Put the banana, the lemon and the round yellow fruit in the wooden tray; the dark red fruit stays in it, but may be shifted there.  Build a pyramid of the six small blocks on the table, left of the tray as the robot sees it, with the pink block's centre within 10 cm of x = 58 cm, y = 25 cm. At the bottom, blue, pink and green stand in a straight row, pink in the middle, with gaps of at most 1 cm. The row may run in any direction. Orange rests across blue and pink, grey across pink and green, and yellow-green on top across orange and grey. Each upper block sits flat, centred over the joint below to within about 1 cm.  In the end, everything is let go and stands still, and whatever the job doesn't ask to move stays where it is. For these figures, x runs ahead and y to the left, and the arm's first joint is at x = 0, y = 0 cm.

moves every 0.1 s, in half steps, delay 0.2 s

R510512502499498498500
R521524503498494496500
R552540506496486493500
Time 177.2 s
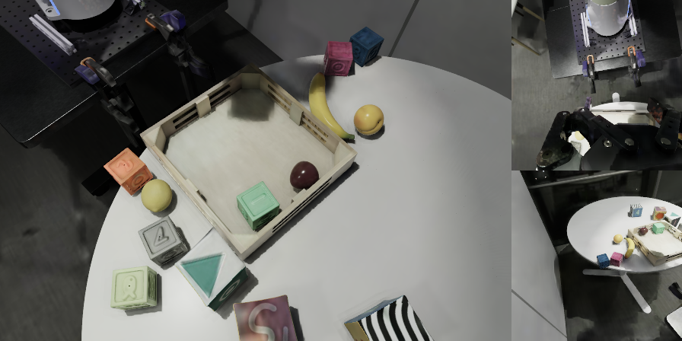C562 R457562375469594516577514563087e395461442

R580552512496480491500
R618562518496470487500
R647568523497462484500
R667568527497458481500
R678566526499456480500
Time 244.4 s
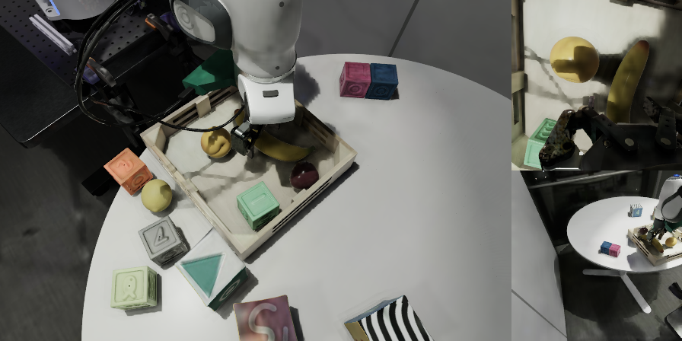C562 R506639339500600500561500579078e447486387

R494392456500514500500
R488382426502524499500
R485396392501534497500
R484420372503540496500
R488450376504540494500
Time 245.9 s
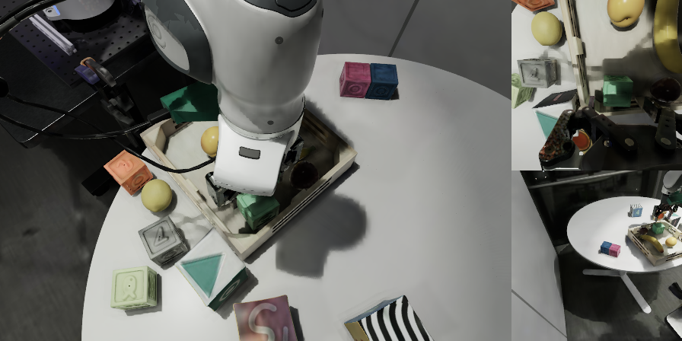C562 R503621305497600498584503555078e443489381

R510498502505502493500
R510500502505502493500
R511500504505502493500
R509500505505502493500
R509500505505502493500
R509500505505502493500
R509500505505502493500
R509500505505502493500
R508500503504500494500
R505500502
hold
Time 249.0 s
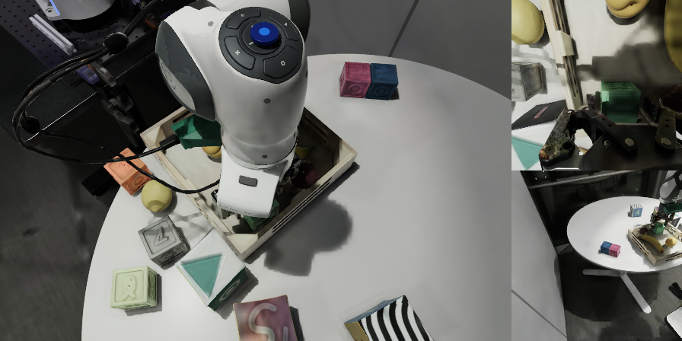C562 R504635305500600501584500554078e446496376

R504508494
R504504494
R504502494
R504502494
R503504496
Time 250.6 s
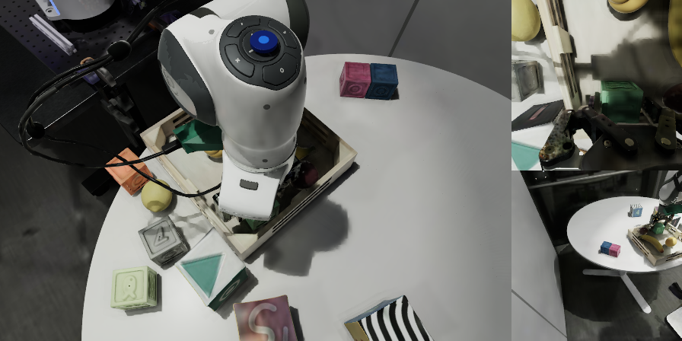C562 R504636305500600501584499554078e447497375

hold
hold
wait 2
R498500501501500502460
R498500501501500502460
R498500501501500502460
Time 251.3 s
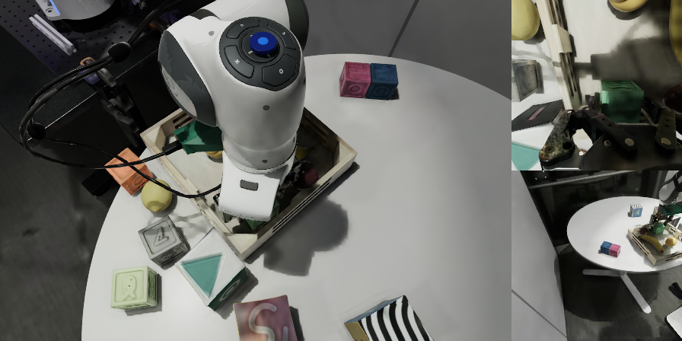C562 R504637305501600500584499554078e447498375

R498500501501500502460
R498500501501500502460
R498500501501500502460
R498500501501500502460
hold
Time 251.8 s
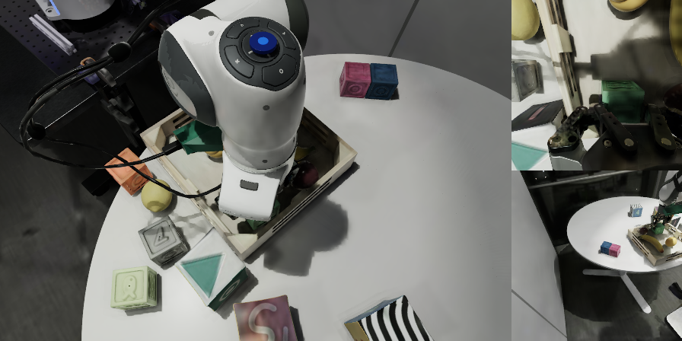C562 R504637305501600500584499554052e447498375

hold
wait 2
R500486500
R500474500
R499446498
R500418500
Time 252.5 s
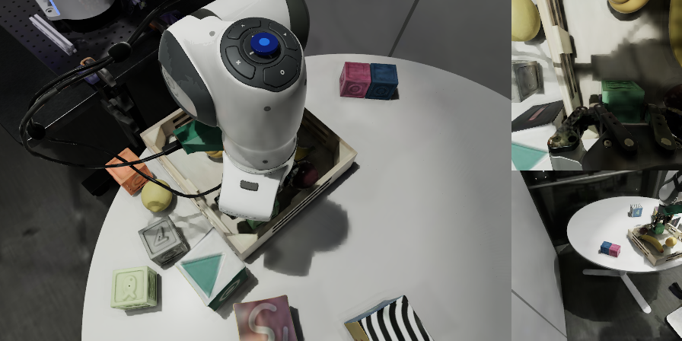C562 R504636305500600501584499554052e446497376

R503384516498496501490
R510362533497490499490
R529376582497474499490
R543402628500462500490
R552438664500452500490
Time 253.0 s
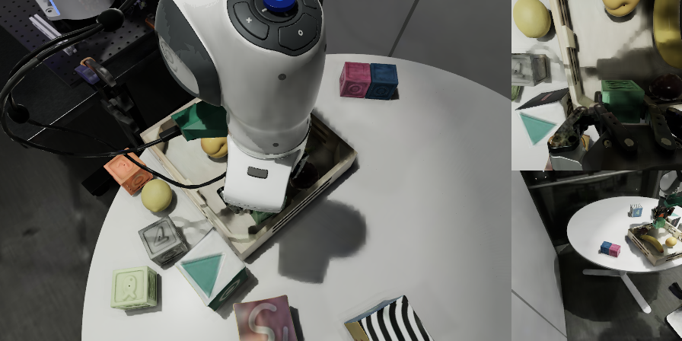C562 R507624304500600501583500556052e445492379

R554464677498446501490
R550482674496444502490
R550488665496442500490
R551492658495442498490
R554494654494444496490
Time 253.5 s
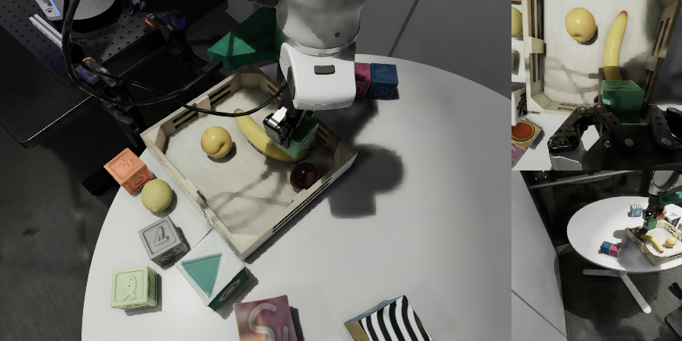C562 R522616335499600503560498580052e446483391

R555496651494444496490
R556498651493444495490
R551500635493448495490
R546504620493452495490
R534508592496462496490
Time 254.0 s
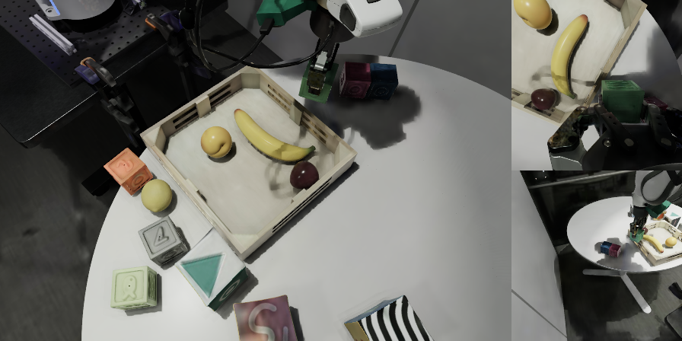C562 R535618365498600503529498596052e449481398

R526512572496470496490
R519518542497478495490
R511522523497486495490
R507518510497490495490
R505512502497494495490
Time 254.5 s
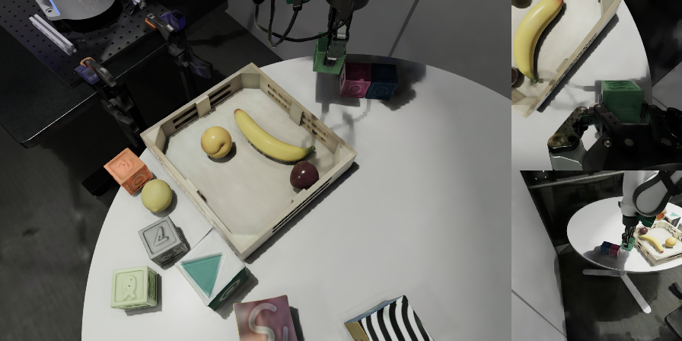C562 R540620379497600502511499599052e452481402

R505504502497496495490
R506500499497496495490
R506498499497496495490
R506498499497496495490
R506498499497496495490
R506498499497498495490
R504498500497498495490
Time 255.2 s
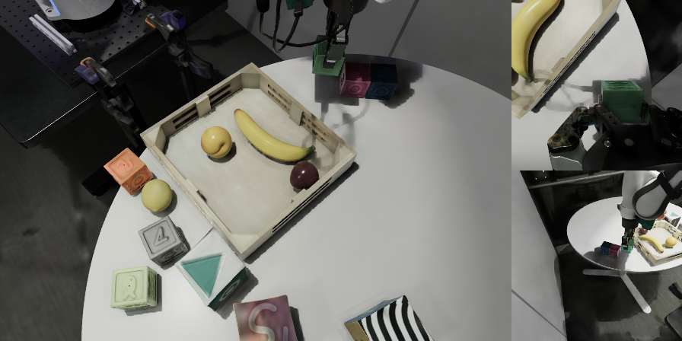C562 R540622379497600502510498600052e453482402

hold
hold
hold
hold
hold
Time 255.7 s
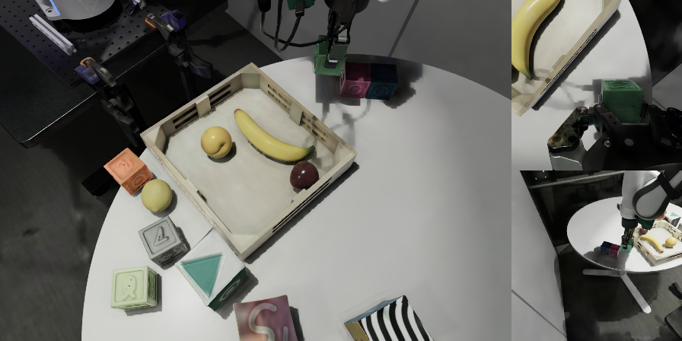C562 R541622379499600501509499600052e453482402

R497500504
R496498502
R496498502
R497496499
R497496499
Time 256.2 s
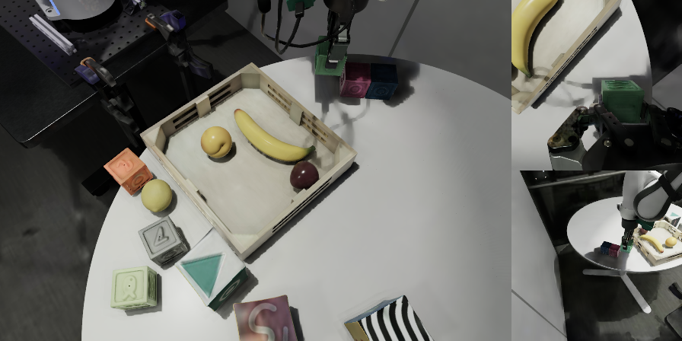C562 R541622379500600501508499600052e453482402

R498496501
R500500500
R502506499
R502508499
R502514499
R502520499
R504520498
R503522496
R503522496
